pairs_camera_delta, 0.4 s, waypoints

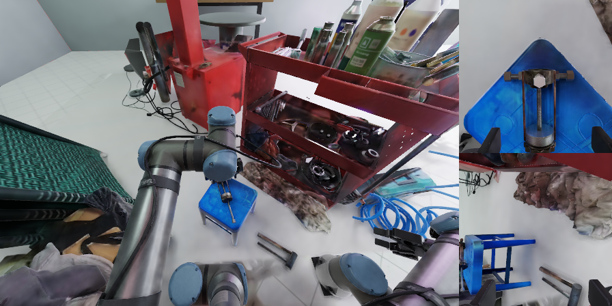R 527 302 549, -68 0 73, 52 70 48, 88. L -22 110 627, 0 66 76, 96 -22 18, 87. Camera 893, 0 -66 -75

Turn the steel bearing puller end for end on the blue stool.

R: position x=-10 y=-1 z=+6 rotation rx=+2.1 ry=-1.0 rz=-7.5 grip=-14 | L: position x=-3 y=+14 z=+11 rotation rx=-0.1 ry=-0.1 rz=+0.0 grip=-14
